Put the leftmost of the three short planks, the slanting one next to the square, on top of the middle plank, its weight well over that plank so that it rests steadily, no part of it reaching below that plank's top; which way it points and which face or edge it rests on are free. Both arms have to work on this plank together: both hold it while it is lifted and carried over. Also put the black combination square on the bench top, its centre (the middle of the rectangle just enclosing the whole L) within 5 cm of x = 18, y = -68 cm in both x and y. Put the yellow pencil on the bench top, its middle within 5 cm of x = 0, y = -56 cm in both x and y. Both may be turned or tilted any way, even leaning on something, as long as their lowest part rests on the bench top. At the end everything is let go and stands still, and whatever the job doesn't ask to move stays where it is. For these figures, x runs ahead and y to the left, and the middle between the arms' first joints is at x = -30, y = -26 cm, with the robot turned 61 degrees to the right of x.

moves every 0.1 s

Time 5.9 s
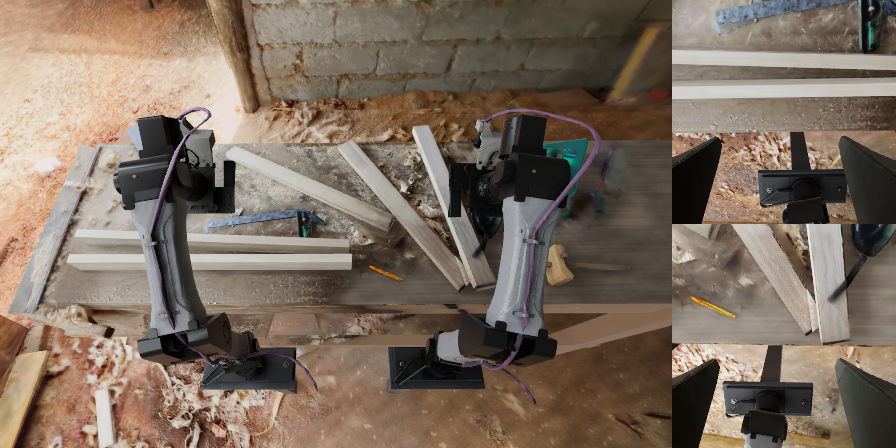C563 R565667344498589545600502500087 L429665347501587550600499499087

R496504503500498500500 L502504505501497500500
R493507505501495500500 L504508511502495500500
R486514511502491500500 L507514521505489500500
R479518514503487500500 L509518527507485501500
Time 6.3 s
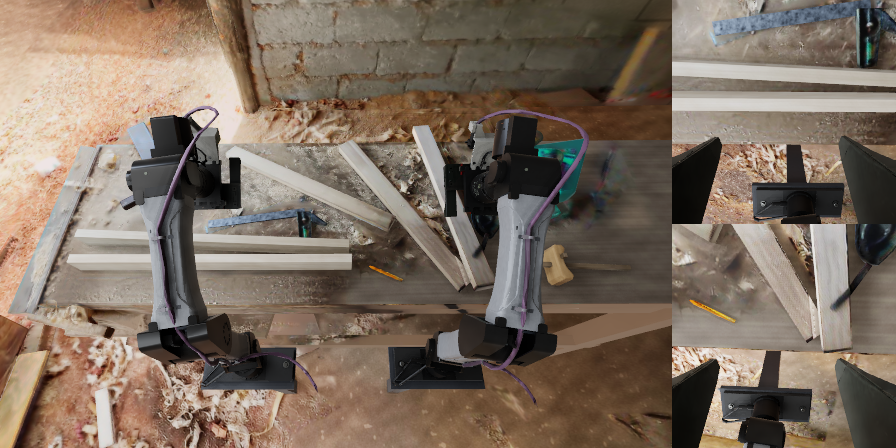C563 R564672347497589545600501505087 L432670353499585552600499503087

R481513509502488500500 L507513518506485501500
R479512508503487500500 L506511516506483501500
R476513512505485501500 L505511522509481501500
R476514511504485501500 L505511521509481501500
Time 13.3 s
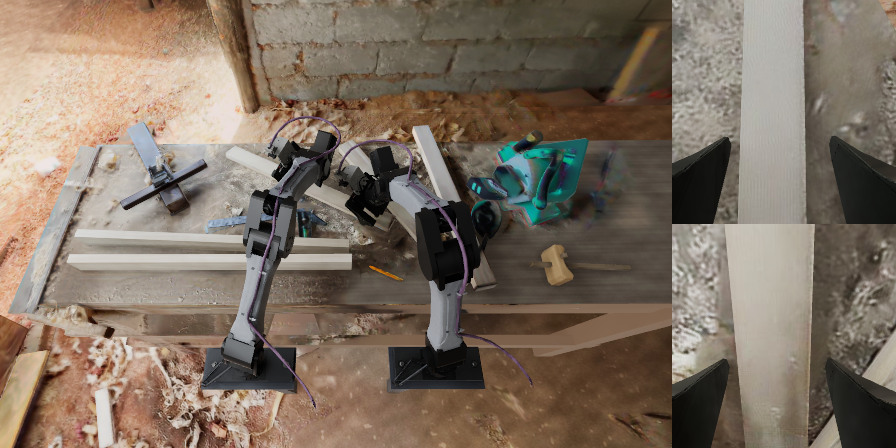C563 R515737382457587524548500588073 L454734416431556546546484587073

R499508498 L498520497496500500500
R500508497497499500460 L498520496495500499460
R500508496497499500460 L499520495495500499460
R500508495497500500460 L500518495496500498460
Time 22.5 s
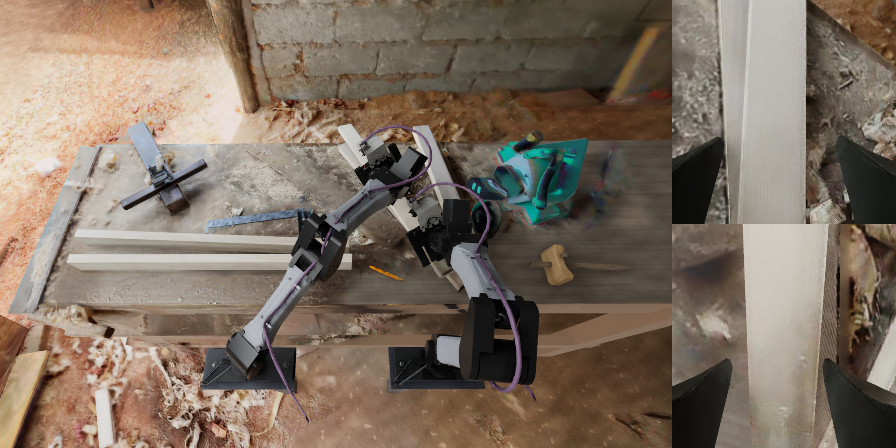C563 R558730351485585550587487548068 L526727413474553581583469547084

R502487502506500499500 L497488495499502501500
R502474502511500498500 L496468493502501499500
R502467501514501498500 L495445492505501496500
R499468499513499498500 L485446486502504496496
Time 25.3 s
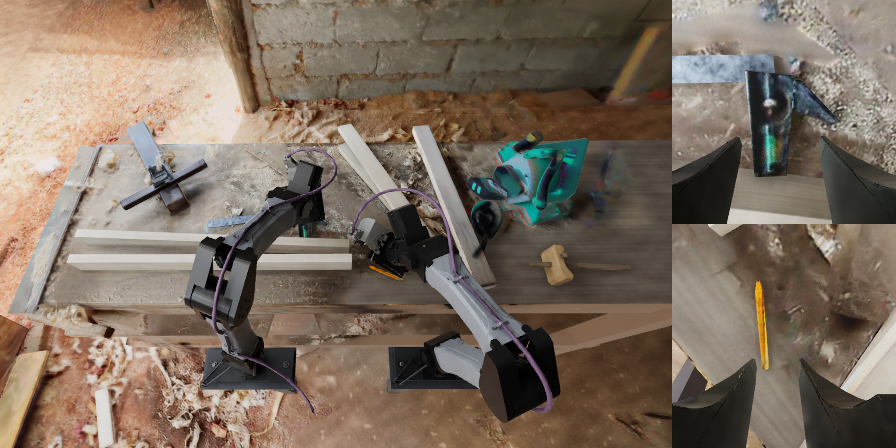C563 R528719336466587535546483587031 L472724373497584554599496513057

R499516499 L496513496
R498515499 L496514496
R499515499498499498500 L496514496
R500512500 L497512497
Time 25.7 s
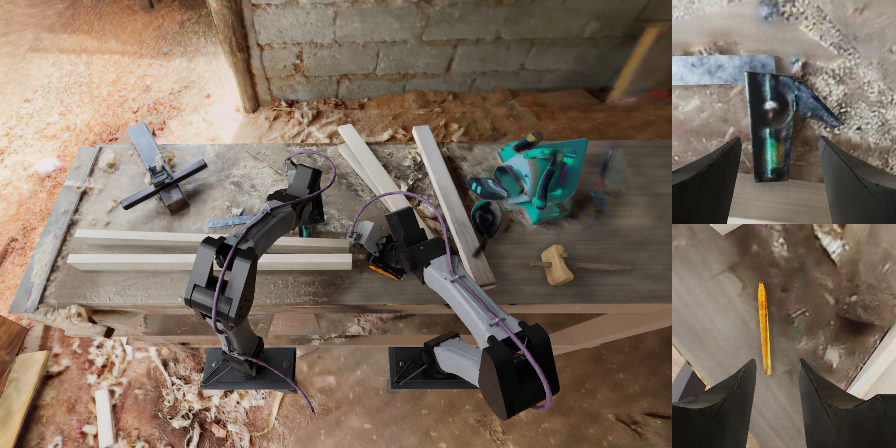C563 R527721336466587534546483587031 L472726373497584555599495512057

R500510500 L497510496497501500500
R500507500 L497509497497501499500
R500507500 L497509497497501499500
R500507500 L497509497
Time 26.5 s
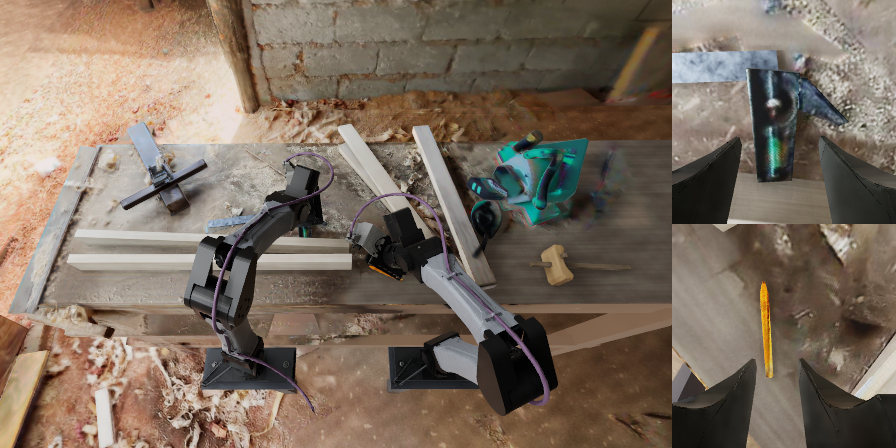C563 R527723336467588533545484588031 L471727372498584553599495511057

L499505499
L500504499
L500503499
hold
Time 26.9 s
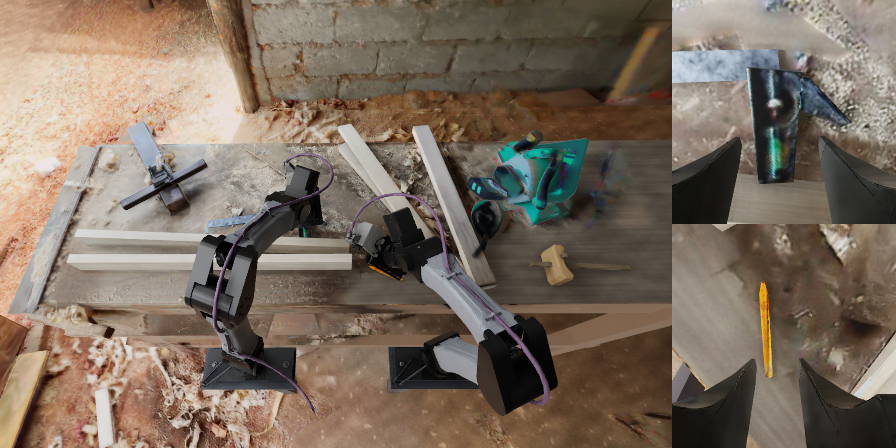C563 R527723336467588533545484588031 L471728372498585553599495511057

hold
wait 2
R500506499498499499500 L499503500499500501500
R499512499495499498500 L498507500
R499524497490499495500 L497513500496499502500
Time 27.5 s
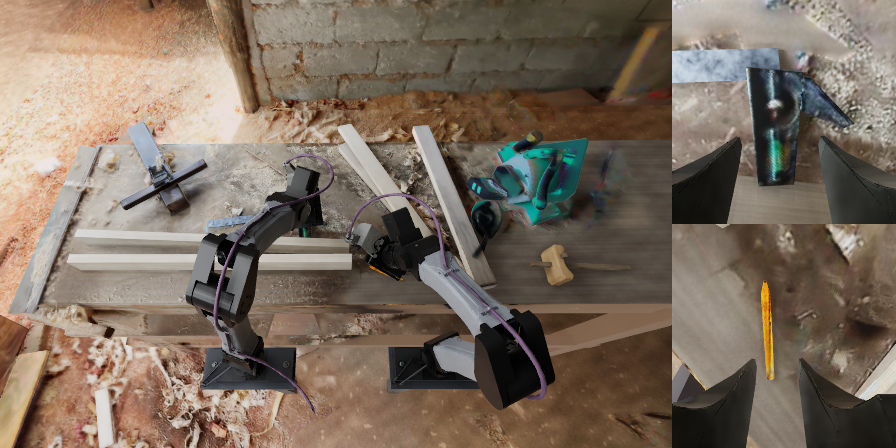C563 R527727335469590529544487589031 L471730372498586552599496511057

R499531497486499494500 L497517499495499502500
R499529499487499494500 L497518500495499502500
R497522503490500495500 L497513502496499502500
R495509508495500498500 L498509503497500501500
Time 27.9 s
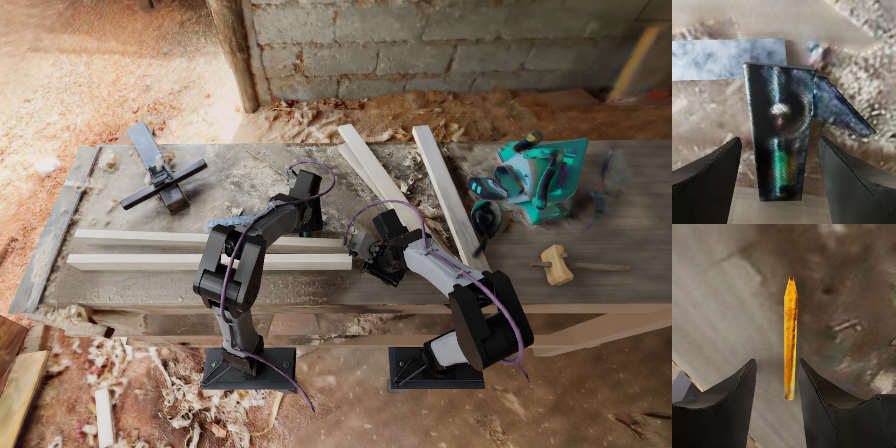C563 R528738332476596513543499590031 L470737370496589545599499512057

R494503511498500500500 L499507504498500501500
R496506507497500500500 L500507505
R497508505496500499500 L500510505497500501500
R498509502496500499500 L499512504497499502500
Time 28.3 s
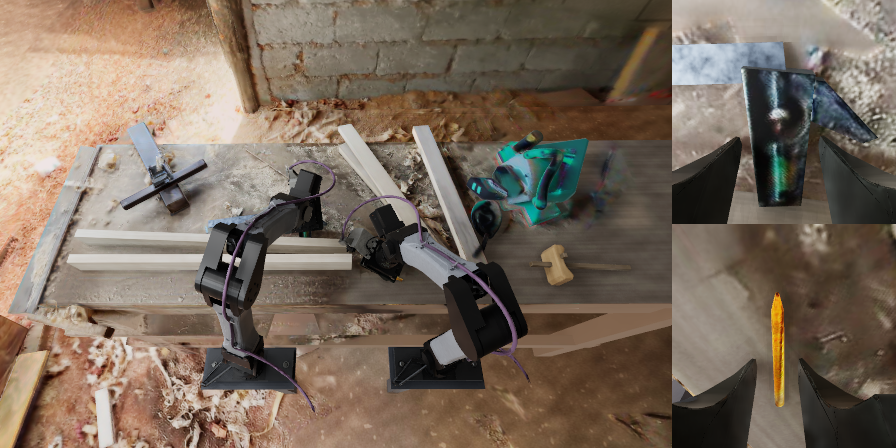C563 R527738335477597512543499590031 L470737371496589545599499512057

R499510500496500499500 L499513502496499502500
R499510499496500499470 L498513500496499502460
R500510498496500499470 L498513499496499502460
R500510495495500500486 L497513497496499502461
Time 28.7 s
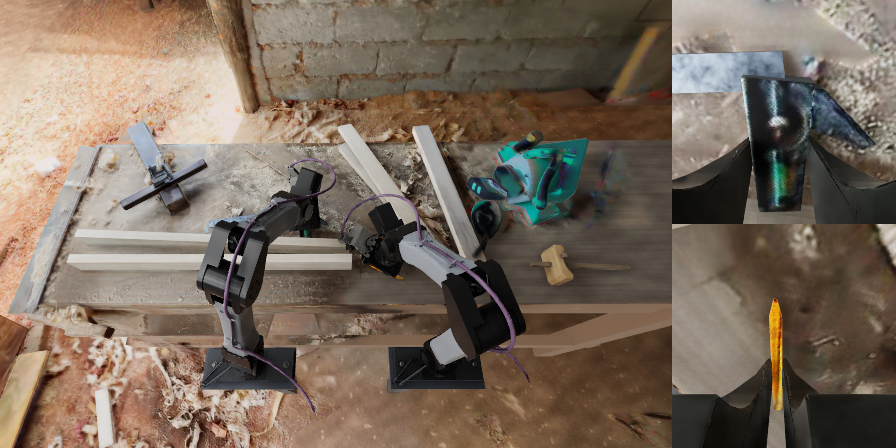C563 R527738336477597513543498590007 L471737373495589546599499512038

R500509495495500500494 L497513496496499502463
R500509495495500500494 L497513496496499502463
R500509495495500500494 L497513496496500502463
R500504496497500501494 L498505497498499501490
R500498496500500502494 L498496498501499500490
R500485498505500505494 L498477500506499498490
R499471500511500507494 L498457502511499497490
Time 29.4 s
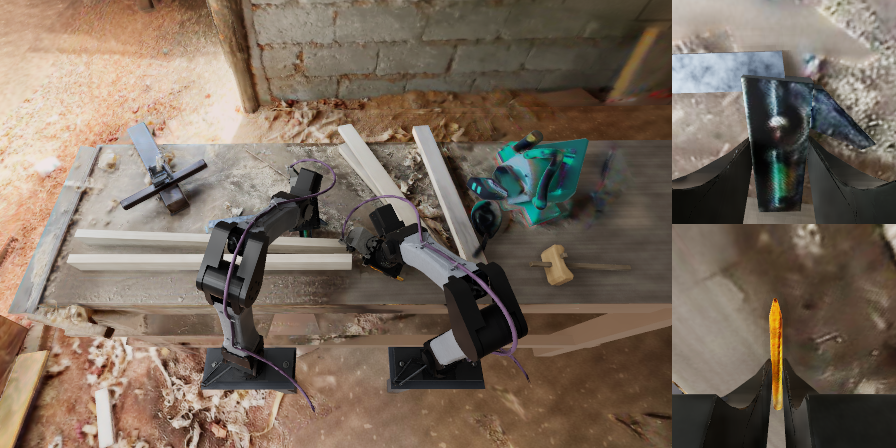C563 R527737335476596515543497590007 L470737372496589546599499511038

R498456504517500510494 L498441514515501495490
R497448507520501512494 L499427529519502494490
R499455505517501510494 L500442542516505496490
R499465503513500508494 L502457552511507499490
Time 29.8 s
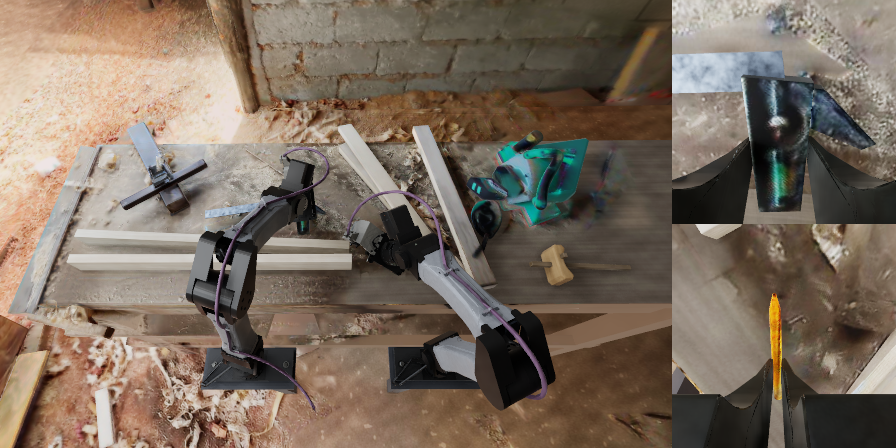C563 R526722338467588535544481588003 L470725378500584554599493510038

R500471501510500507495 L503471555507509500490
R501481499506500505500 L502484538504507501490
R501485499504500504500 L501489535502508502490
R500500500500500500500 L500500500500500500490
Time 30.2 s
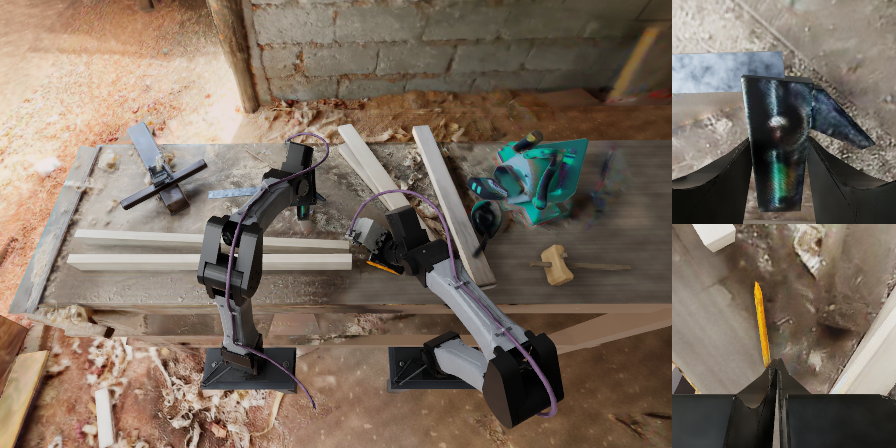C563 R526717338464583542545476586000 L470726388503585553600495503038

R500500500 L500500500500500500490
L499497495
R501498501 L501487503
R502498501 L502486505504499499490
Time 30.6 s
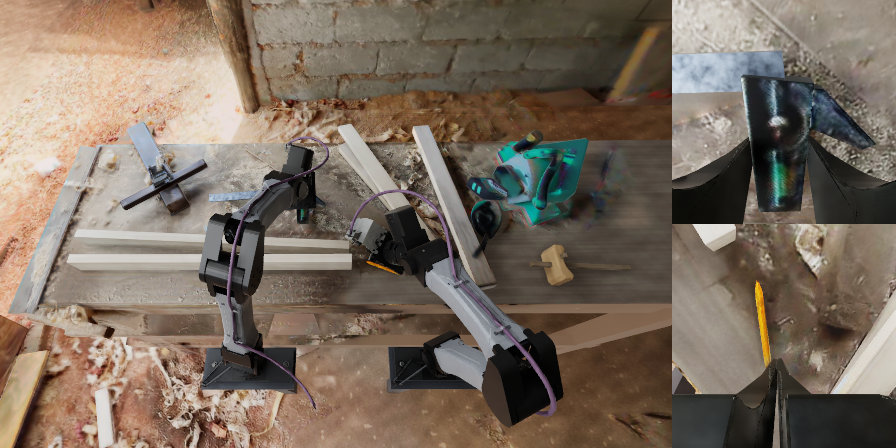C563 R526717338464584541545477586000 L469729386502587550600496503038

R502498501 L502486505504499499490
R501500501500500500514 L502485514504501499490
R500503501498499499508 L502485522504502500490
R499508502496498498517 L502484537504505500490
R498511502495497498510 L502484548505507500490
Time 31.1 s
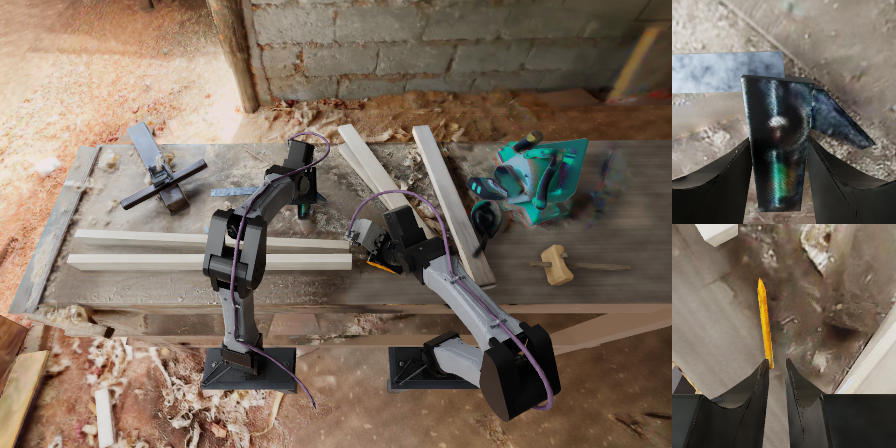C563 R526720338466586538543479588016 L470729391503587550600496501038

R497508503495497498508 L501484548506507500490
R496504504496497499511 L502484547505508501490
R495502505497497500510 L502483548505509501490
R494499507498497501506 L503483553506510501490
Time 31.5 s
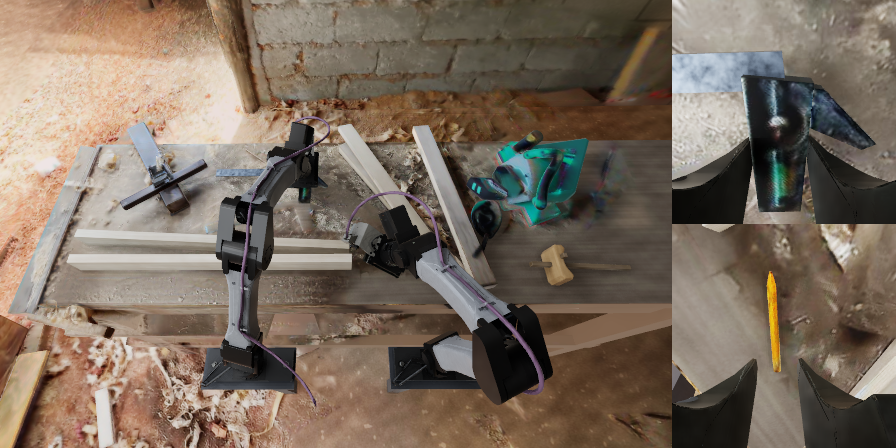C563 R527726337469590530541484590030 L471729405506587550600497494038

R493494508500497502500 L501484538506508500490
R493490508501498503500 L501491535504507501490
R493488508502499503500 L502496532502507501490
R494488507502499503500 L503500536503506500490
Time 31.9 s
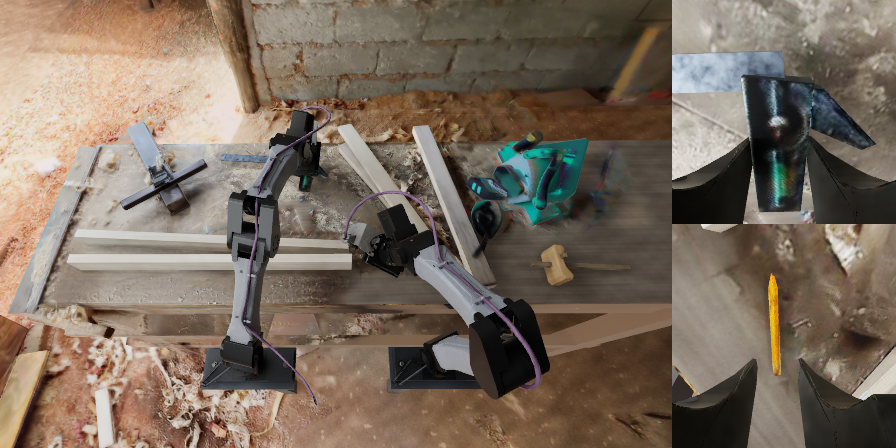C563 R526726338469591529539484591030 L472730414508587549599498488038

R494489506502499503500 L501500528503505500490
R495489506502499503500 L500499520503504500490
R495491505501499503500 L500496514503503500490
R497495503 L500495511503502500490
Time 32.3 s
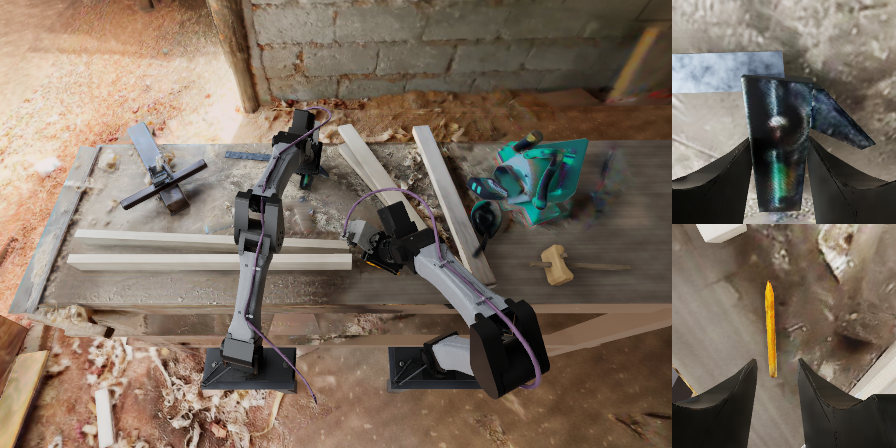C563 R525724339467590530539484591030 L472735418509588547599498485038

R499498502 L501495510
L500496510502501500490
L500496510
L501497510
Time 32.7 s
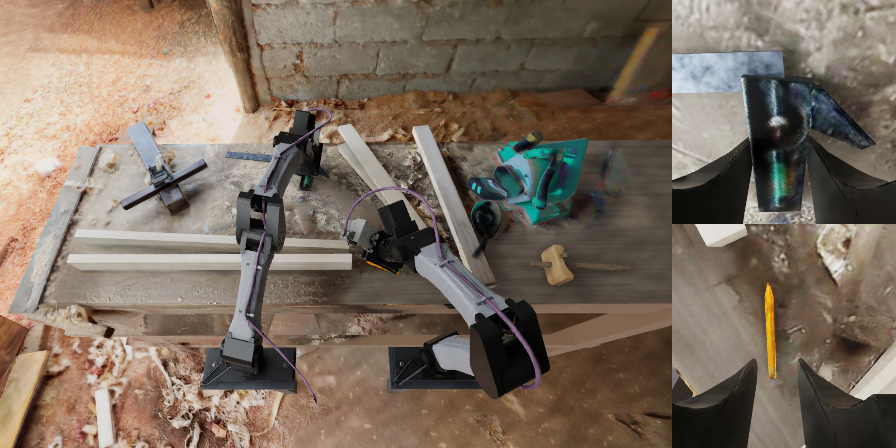C563 R525724339466589530539484591030 L472737419508588546599499484038

L501499508502501499490
L501499508
L501498508
L501498507
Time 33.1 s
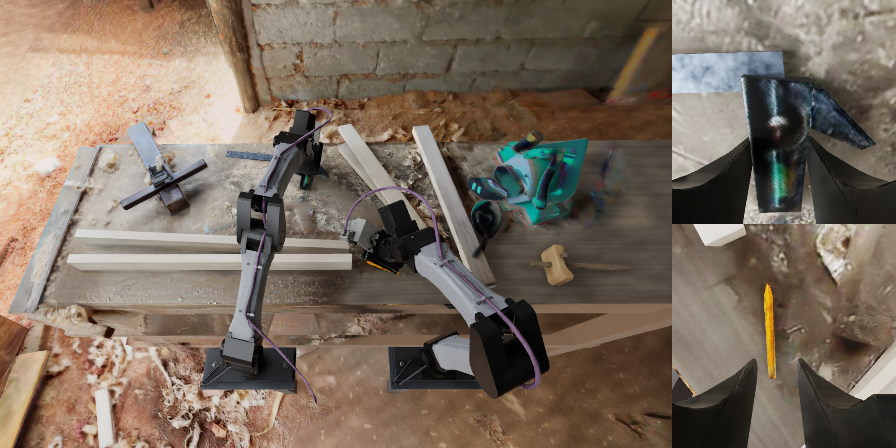C563 R525724339466589530539485591030 L472737419508588546599499484038

L501498506
L501498505
L501498505
L500498504
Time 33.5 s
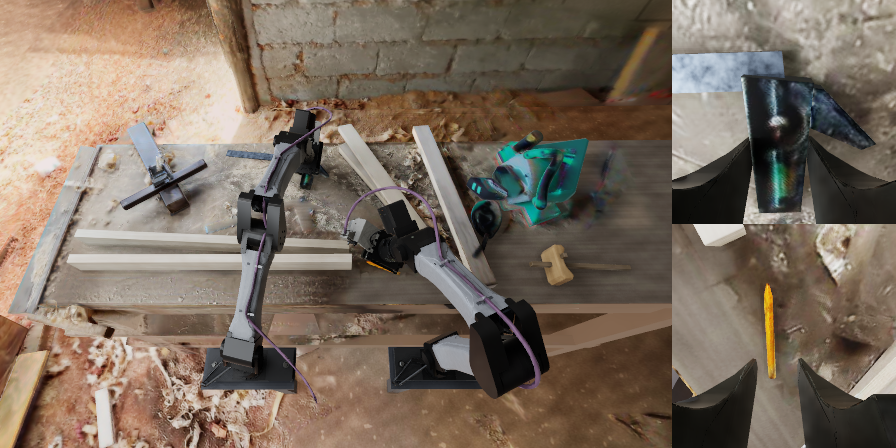C563 R525724339466589530539485591030 L472737420509588547599499484038

L500498503
L500498502
L501498501
hold
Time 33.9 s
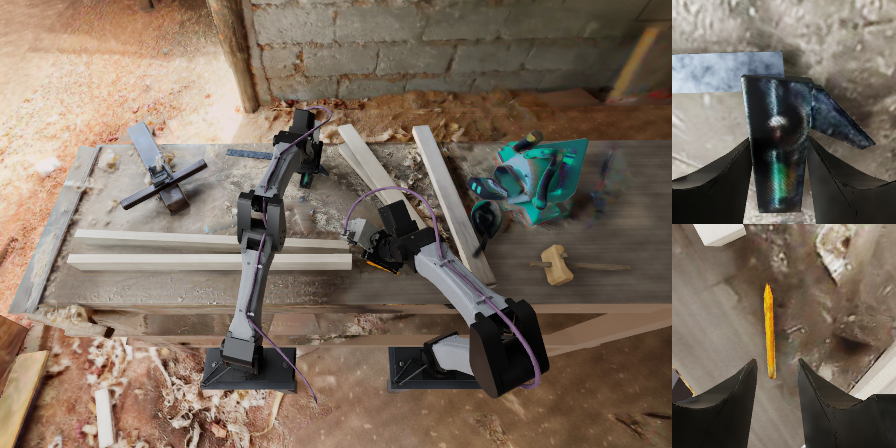C563 R525724339466589530539485591030 L472737421509588547599499484038

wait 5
R500503500499500499500 L501499500500500500525
R501506500498500498500 L501499500500500500525
R502512499495500497500 L501491499501500500522
R502516499494500496500 L499485498
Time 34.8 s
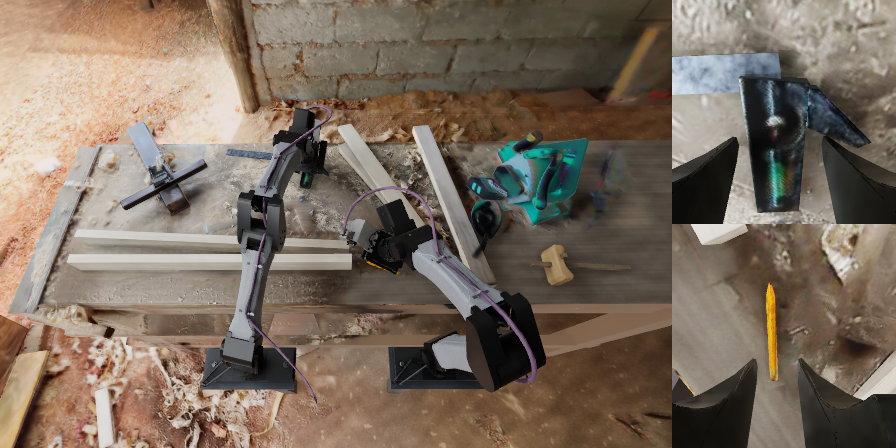C563 R525726339468591526538488591030 L472737420510588547599498483062

R502520499493500496500 L496471496503499501500
R502521500492500495500 L494455497506499500500
R501517501494500496500 L493451497507499500500
R501514501495500497500 L480450492506497501500
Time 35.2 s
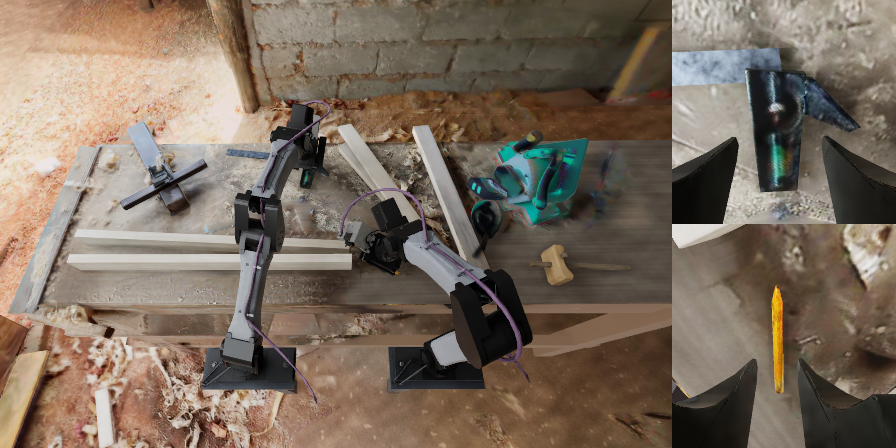C563 R525733339472594517538495592030 L472729420511586550599497483062

R501511500496500497500 L467459487503495501500
R501511501496500497500 L458470484501494502500
R501509500497500497500 L454478483500494502500
R501508500498500498500 L455480482499494502500
